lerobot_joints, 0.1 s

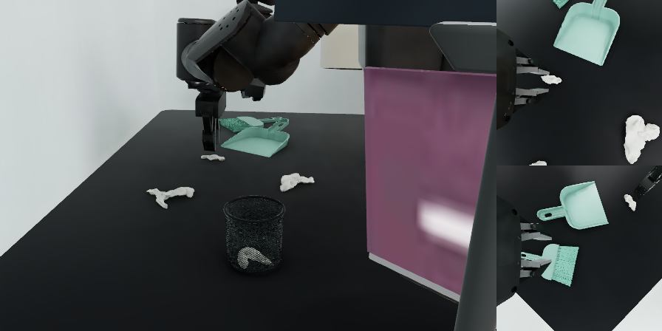R joints -71 -88 93 -122 -62 62 12, 287 -403 102, 6 6 -100, 69 -73 -1, 42. L joints -47 7 -70 -74 -53 -35 -77, 355 -100 51, 3 -15 -99, 10 98 -14, 32. Camera 162 1009 401, 9 -94 -34, -100 -10 0
{"right_j1.pos": -71.2, "right_j2.pos": -88.1, "right_j3.pos": 93.3, "right_j4.pos": -122.4, "right_j5.pos": -62.3, "right_j6.pos": 62.5, "right_j7.pos": 11.8, "right_grip.pos": 39, "left_j1.pos": -47.1, "left_j2.pos": 7.3, "left_j3.pos": -70.2, "left_j4.pos": -74.4, "left_j5.pos": -52.9, "left_j6.pos": -35.2, "left_j7.pos": -76.9, "left_grip.pos": 30}

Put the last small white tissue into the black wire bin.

{"right_j1.pos": -71.2, "right_j2.pos": -88.1, "right_j3.pos": 93.3, "right_j4.pos": -122.4, "right_j5.pos": -62.3, "right_j6.pos": 62.5, "right_j7.pos": 11.8, "right_grip.pos": 39, "left_j1.pos": -48.1, "left_j2.pos": 5.7, "left_j3.pos": -71.5, "left_j4.pos": -71.6, "left_j5.pos": -53.9, "left_j6.pos": -36.9, "left_j7.pos": -75.4, "left_grip.pos": 30}
